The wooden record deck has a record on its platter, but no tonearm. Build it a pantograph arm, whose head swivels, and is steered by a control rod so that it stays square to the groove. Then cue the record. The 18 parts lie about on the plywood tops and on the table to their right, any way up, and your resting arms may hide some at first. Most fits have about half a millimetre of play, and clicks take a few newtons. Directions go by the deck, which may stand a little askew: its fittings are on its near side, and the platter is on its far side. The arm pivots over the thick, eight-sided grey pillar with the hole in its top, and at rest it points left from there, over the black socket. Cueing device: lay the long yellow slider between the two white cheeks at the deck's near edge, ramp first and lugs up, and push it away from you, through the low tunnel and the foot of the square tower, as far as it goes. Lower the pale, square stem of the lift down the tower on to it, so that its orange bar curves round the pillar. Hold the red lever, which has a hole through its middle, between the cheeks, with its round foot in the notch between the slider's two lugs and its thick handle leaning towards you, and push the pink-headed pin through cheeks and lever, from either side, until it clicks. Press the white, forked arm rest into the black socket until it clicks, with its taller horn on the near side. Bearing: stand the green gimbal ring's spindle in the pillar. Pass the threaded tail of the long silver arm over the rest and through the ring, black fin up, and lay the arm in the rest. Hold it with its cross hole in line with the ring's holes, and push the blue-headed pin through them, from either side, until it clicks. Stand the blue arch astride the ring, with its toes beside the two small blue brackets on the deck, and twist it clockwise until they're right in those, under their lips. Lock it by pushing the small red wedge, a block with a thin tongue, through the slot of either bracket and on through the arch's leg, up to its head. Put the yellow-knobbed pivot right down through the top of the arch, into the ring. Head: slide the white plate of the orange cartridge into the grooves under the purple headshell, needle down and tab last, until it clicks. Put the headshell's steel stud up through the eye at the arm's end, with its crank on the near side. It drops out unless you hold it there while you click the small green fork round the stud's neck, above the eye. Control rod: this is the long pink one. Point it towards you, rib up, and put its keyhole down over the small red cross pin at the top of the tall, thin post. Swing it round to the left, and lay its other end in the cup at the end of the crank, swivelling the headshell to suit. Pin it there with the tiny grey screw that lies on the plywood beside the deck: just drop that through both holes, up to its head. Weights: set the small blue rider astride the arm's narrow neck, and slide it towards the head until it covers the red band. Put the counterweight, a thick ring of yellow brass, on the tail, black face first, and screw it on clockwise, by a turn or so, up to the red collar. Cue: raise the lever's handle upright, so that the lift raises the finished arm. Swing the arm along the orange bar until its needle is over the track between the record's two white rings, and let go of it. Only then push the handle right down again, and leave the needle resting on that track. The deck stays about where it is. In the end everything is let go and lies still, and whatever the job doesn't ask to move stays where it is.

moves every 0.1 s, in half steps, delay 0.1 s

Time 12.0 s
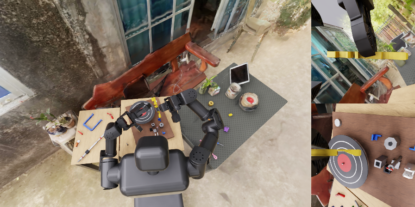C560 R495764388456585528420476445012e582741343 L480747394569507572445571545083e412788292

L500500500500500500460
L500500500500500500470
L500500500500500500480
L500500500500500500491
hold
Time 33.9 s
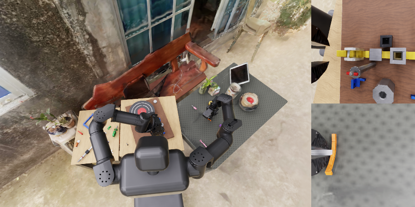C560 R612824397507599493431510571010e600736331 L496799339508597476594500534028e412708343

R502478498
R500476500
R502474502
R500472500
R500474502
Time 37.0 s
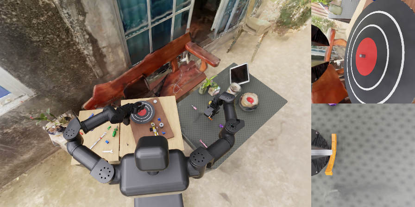C560 R612817396507599492431511571010e602733329 L461785409546564561415512551028e374722318

L370540497478450504500e474508463
L385538484478456504500e479508468
L406530480480466502500e483506472
L426526480484472502500e486504478
L445520484488480503500e491504485
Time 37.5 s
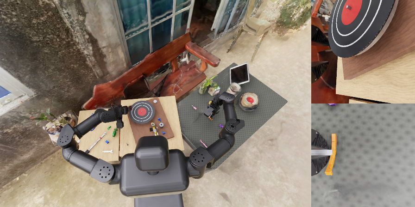C560 R612817396507599492431511571010e602733329 L432793406520577560402516512028e368723309

L469514489492488501500e495504491
L484508496496494502500e498502496
L494504499
L496504500
hold
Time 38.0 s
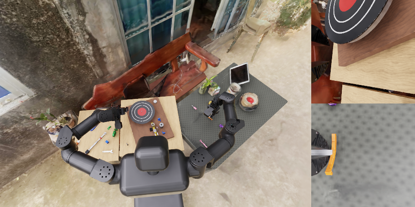C560 R612817396507599492431511571010e602733329 L426795405514580558401515503028e367724308

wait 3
L486508501496494500500e500502500
L451522505488480503500e503506506
L411538505474462503500e511510515
L388548499463450504500e516512524
L383546486458444502500e517516526
L394542471456446499500e519518526
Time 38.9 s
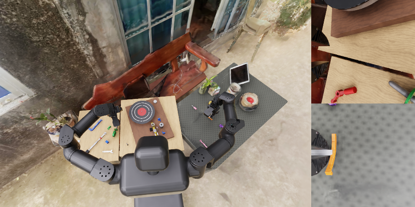C560 R612817396507599492431511571010e602733329 L408803404498591541405510472028e369725311

L415532465458454498500e518516524
L441522468466464495500e516514520
L466510480480478496500e509510511
L485504490492492499500e504504502
hold
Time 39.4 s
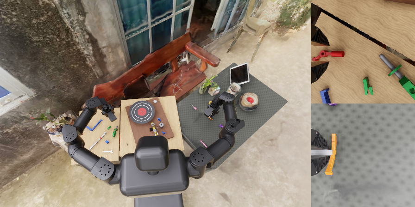C560 R612817396507599492431511571010e602733329 L391809397491599511419500442028e373729316

hold
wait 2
R483502504502500502491e502502496
R438502512503500514492e500508496
R380500516503496530491e496516500
R329494517502494542491e492524501
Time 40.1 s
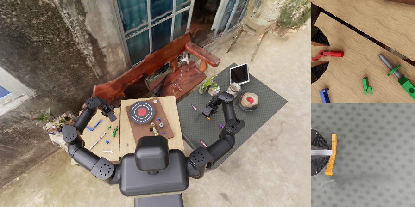C560 R603817398499600494430504572010e602734328 L392809397492599511419499442028e373729316

R292480509499494550491e488532501
R275462495496492558491e488536499
R279444477492492561491e486538499
R301428463488492559491e486536497
R326420452484490555491e488534495
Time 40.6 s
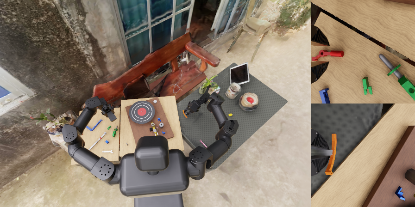C560 R551806398452587489434472569010e600741328 L392809397492599511419499442028e373729316

R362422452485490547491e488530495
R402438458488492535491e490524495
R445462472492494521492e494516495
R477486488495496508492e496508500
R492500497
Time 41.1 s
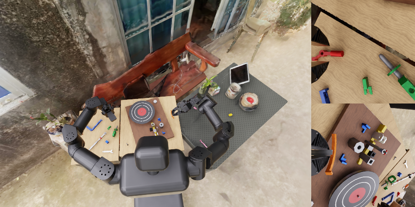C560 R525790389429567478440459569010e598747327 L392809397492599511419499442028e373729316

R496502498
R498502498
hold
R475502491493504507492e494512497
R418502472471510527492e479542492
R359500445445514547492e457578486
R335500425424516557491e445600470
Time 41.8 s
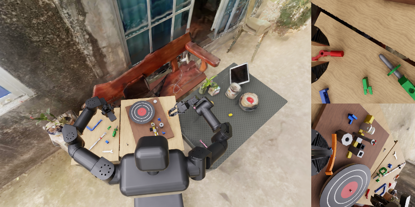C560 R510789384417547471452465581010e594755325 L392809397492599511419499442028e373729316

R349492422416516556492e442602454
R384490432423514544492e451586449
R430492455449508529492e468556459
R474496481479502512492e486524480
R494498497
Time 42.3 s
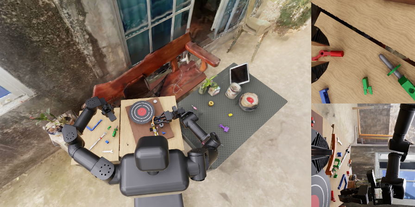C560 R485787371406501467467499594010e584772317 L392809397492599511419499442028e373729316

hold
hold
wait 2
R498508500
R500514500
R500518500
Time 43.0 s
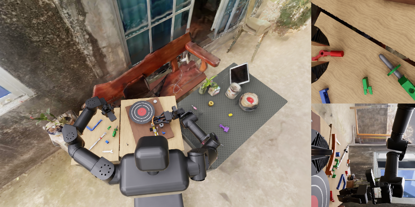C560 R485787371406500467467500594010e583773317 L392809397492599511419499442028e373729316

R500518500
R500518498
R500518498
R500514498
R500512500
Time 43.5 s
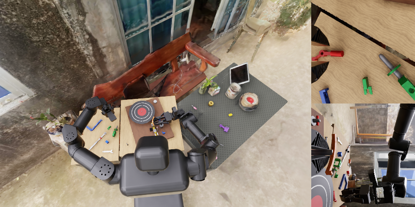C560 R485790371406500467467500594010e582774317 L392809397492599511419499442028e373729316

R500514500
R500516500
R500518500
R498520500
R498512500
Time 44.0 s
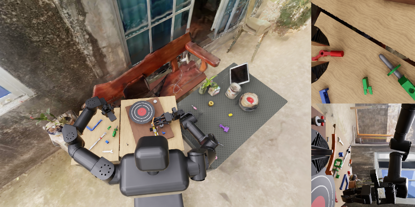C560 R485792371406500467467500594010e581774317 L392809397492599511419499442028e373729316

R500510500
R500510500
R500510500
R500510500
R500510500
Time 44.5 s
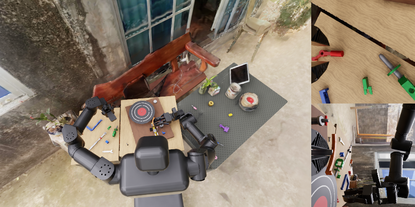C560 R485794371406500467467500594010e580775317 L392809397492599511419499442028e373729316

R500510500
R500510500
R500510500
R500508500
R498506500
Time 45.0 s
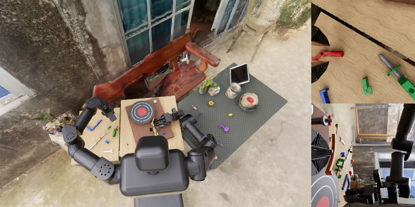C560 R485795371406500467467500594010e579775317 L392809397492599511419499442028e373729316

R500504500
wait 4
R500502500500500500515
R498502500500500500515
R498500500500500500513
R500500500500500500506
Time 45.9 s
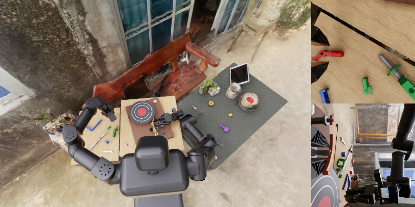C560 R485796371405500467467500595020e579775317 L392809397492599511419499442028e373729316

hold
hold
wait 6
R521500506e506496503
R562502520e516486506
R576502528e517484508
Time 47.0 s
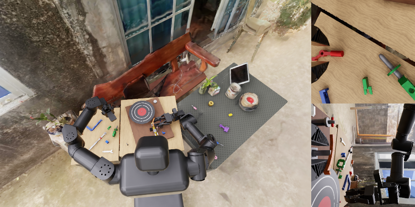C560 R490796372406499466466500594024e580775317 L392809397492599511419499442028e373729316

R544500521e510490505
R511496507
R500498502
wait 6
L502512496500500500506
L507522491502500498506
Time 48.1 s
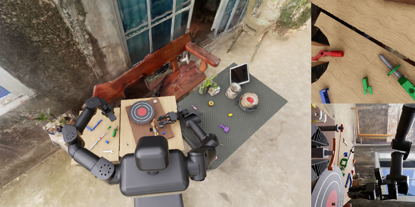C560 R495796374406500467467500594024e581773318 L392809397492599511419499442029e373729316

L507526487
L501528486
L503528490
L501526492
L500524496
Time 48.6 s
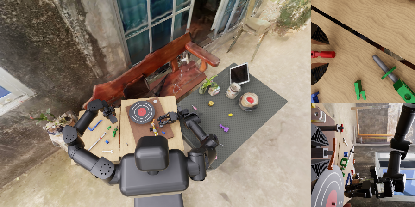C560 R495796374405500467467500595024e581773318 L393815395492599512419501442034e372731314

L498524500
L498524500
L496516500
L496512500
L498512500
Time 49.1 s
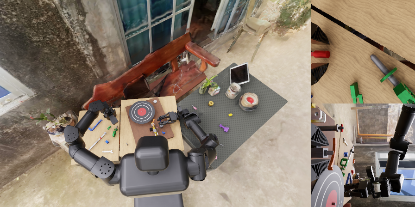C560 R495796374405500467467500595024e581773318 L393819395492599512419501442034e373732315

L498510498500500500466
L498506498500500500466
L498502498500500500476
L498502498500500500488
L498502498500500500488
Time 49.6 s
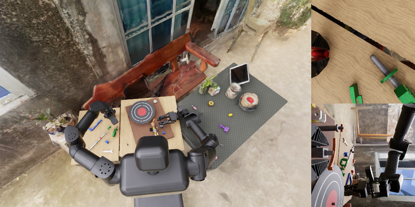C560 R495796374405500467467500595024e581773318 L393820395493599512418501442013e373732315

L498502500500500500488
L500490500
L500478498
L500476500
L500472504
L500470504
L500472504
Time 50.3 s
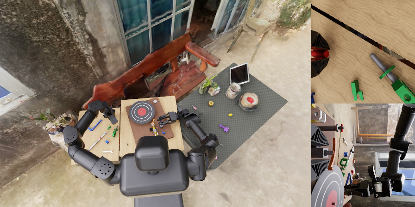C560 R495796374405500467467500595024e581773318 L393816394492599511418500442014e372731314

L500482504
L500492502
L500496502
L498496502
L498496502
L500496502
L500496504
L500496504
L498496502
L500496502
L500496504
L500496504
L500496502
L500496502
L500496502
L500496504
L500496504
R502500504498500498500e504496504 L500496504
R503500512495498489500e508484517 L500496502
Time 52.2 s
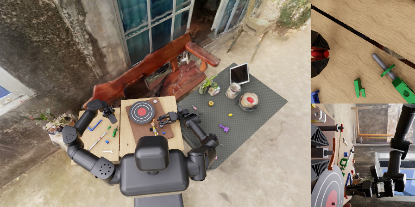C560 R495796374406500467467500594024e582772318 L393814394492599512418501442014e372730314

R510506523488496477500e517466532 L500496502
R521506534485496466500e524448543 L500496502
R534508544482498458500e529432549 L500496502
R551510549479502452500e531422547
R571512554477508447500e534414542
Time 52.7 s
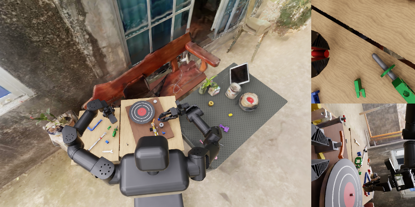C560 R502798384410523464470525592024e587759327 L393814394493599512418501442014e372730314

R591510554477516447500e537412532
R604506549479520450500e538414520
R606502541483522454500e535422512
R597496532484522462500e530434503
R580494520487520473500e522450498
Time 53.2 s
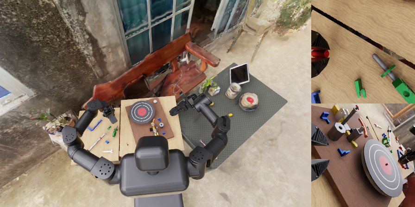C560 R526799395420552472501549587024e595741333 L393813394493599512418501442014e372730314

R551498511494512483500e514470497
R522502502497504492500e506488499
R506504499
R502504496
R502504496
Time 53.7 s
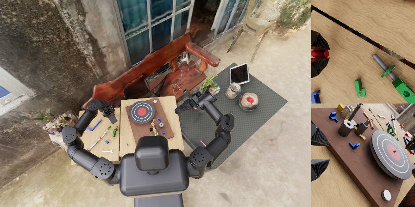C560 R533798397422557475510551586024e597736333 L393813394493599512418501442014e372730314

R502504498
R502504498
R502504498
R502504498
R502504498
R502504498
R502504498
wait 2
R505512507499504494500e498498504
R520540524496514478500e489488513
R545570547497526453500e477476528
R586584559497534433500e468464537
R634574564500536420500e464454541
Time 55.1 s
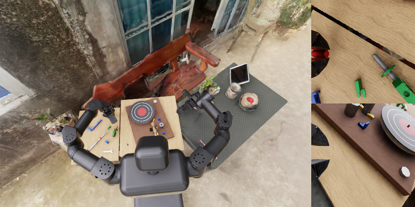C560 R543812405440579485539546580024e593731337 L393813394493599512418501442014e372730314

R675544562505536412500e462446538
R687502555509534414500e467444531
R667472541509526429500e474452521
R610468525507516454500e485468513
R545482511504506482500e496486504
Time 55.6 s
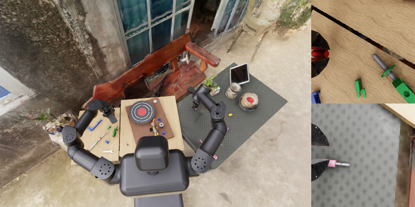C560 R581815416496600498575504566024e586722344 L393813394493599512418501442014e372730314

R510496503
hold
hold
hold
R495508506496506498511
R489518511491510493511
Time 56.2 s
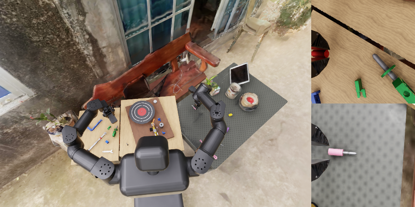C560 R584814417501600499576500565025e584721345 L393813394493599512418501442014e372730314

R487520509491508493508
R495524506494506495500
R502524504494508495500
R496522504494504497500
R498520502
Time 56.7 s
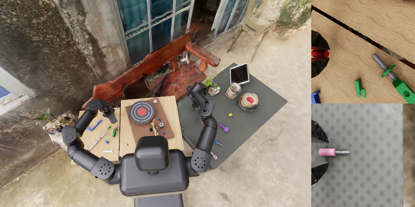C560 R581820419505600492580501560033e572726351 L393813394493599512418501442014e372730314

R504520498
R502520498
R498516500
R498512500
R496506502502500500467
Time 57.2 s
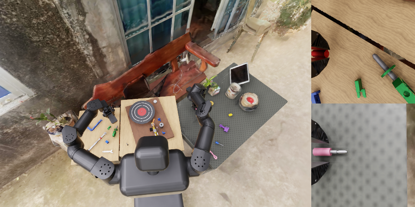C560 R583824418505600492580501560033e569729351 L393813394493599512418501442014e372730314

R496502502502500500467
R494500499500502500476
R496500500500502500488
R496500502500500502488
R496502500500500502488
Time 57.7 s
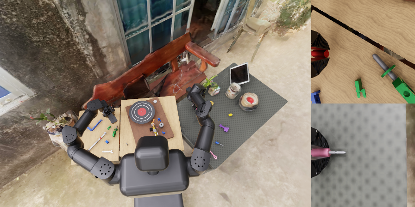C560 R582824419506600492581500559014e569729351 L393813394493599512418501442014e372730314

R498490500
R498478500
R498474502
R498474502
R498472500
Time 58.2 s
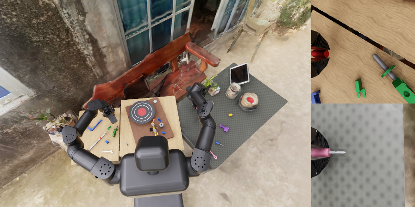C560 R582821419506600492580500559014e571727351 L393813394493599512418501442014e372730314

R498474502
R498486502
hold
hold
hold
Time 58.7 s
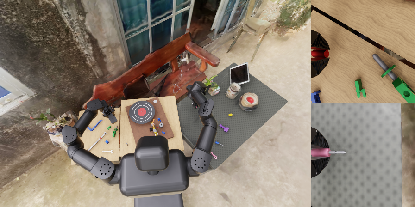C560 R582817419505600492581500559014e572725351 L393813394493599512418501442014e371730313

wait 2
L510498499500500496490e498500498
L541492496503502486490e493500489
L582478488509504473490e484498476
L615464476512506459490e476498461
L637446462513508453490e473496453
L646430451511508449490e471494449
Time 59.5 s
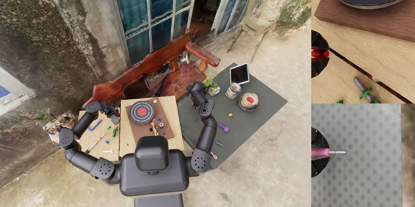C560 R582817419505600492581500559014e572725351 L411807392516597519420524445014e368729308

L649416437511508449490e473494445
L636410427509506451490e474492443
L623412422506506456490e477490447
L598424428504506464490e482490456
L575440439503506474490e487492467
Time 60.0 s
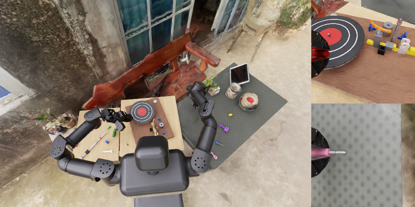C560 R582817419505600492581500559014e572725351 L445785376556579525436560452014e362727295

L542466462502502484490e492496479
L518488484501502494490e497500490
L503500494
hold
hold
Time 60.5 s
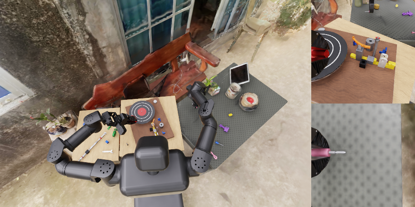C560 R582817419505600492581500559014e572725351 L453778370563573525441566454014e360726291

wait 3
L508506499500500498490e500504500
L527518495499498490490e502510502
L552534485500498482490e504520504
L569548473498498476490e506528505
L584552460497496470490e508536505
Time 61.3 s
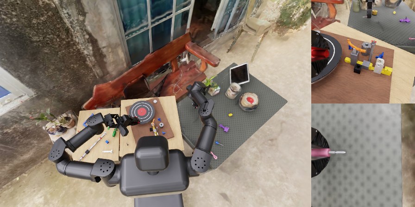C560 R582817419505600492581500559014e572725351 L462783368571565527451574454014e361730291

L589550451497494466490e508540501
L590542443498494464490e508544499
L585530440498492464490e511544495
L572518441498492464490e509542493
L558508446497492468490e509536491
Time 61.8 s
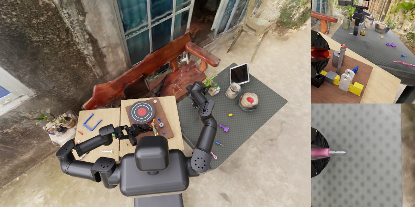C560 R582817419505600492581500559014e572725351 L481790358585541532477585452014e363739291

L541504458498492478490e507528491
L525500472499496486490e505518494
L511500487499498494490e502508498
L504502496
L502502498
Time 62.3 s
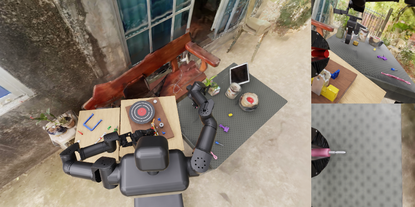C560 R582817419505600492581500559014e572725351 L489790351589528536492587451014e364744289

hold
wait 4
L505504494500500496490e502506500
L516510486501496488490e506518499
L525516472500492480490e513532495
L528520461499490474490e515540491
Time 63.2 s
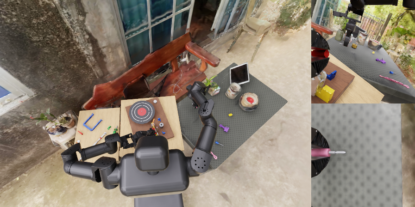C560 R582817419505600492581500559014e572725351 L491790350590522539499588452014e365746289

L524518460498490476490e515538489
L515514469499492486490e511526491
L508508485499496494490e504512496
L502502496
hold
